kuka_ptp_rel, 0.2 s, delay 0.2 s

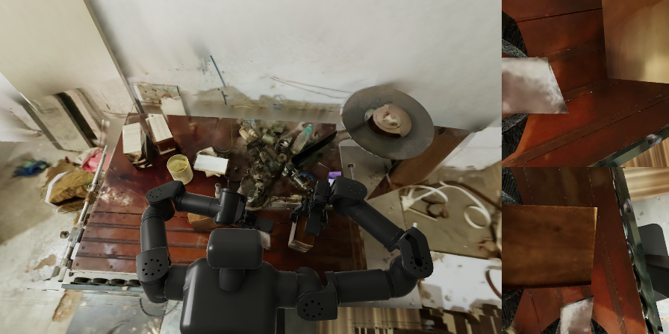R joints -137 -81 131 -129 -14 -31 91, 264 -268 206, -16 4 -99, 24 97 0, 81. L joints -73 22 -82 -128 58 77 -18, 238 -95 56, -13 -40 -91, -96 30 1, 66. Camera -81 -49 1307, 49 2 -87, 5 -100 1

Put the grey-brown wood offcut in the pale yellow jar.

R: GRIP(39.3)
L: PTP_REL {A1 -6.14, A2 6.90, A3 1.27, A4 -3.70, A5 8.59, A6 -1.22, A7 0.43}
L: GRIP(25.5)
